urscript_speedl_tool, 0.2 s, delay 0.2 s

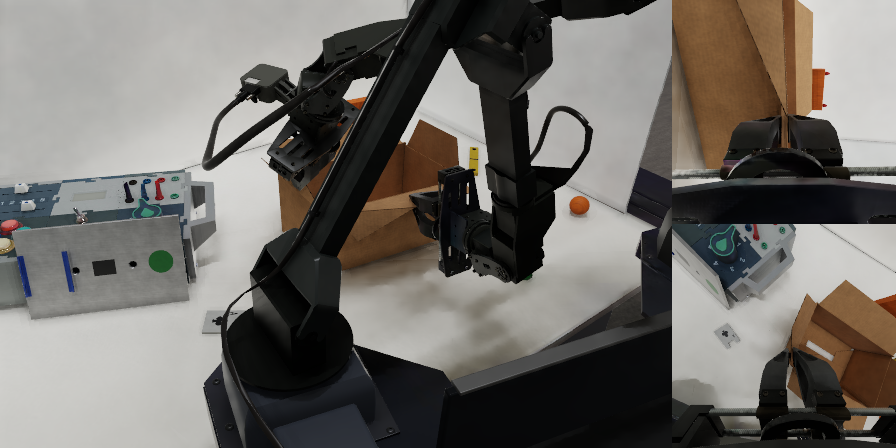R -45 414 728, -24 91 35, 54 -17 82, 2. L 121 461 741, -45 16 88, -7 -99 15, 3. Camera 586, 0 56 83, 100 0 0

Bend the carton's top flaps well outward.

speedl(in_tool([0.000, 0.016, 0.000, 0.70, 0.00, -0.20]), a=5) # right
rq_move(255) # right
speedl(in_tool([0.000, 0.000, 0.000, 0.00, 0.00, 0.00]), a=5) # left
rq_move(255) # left
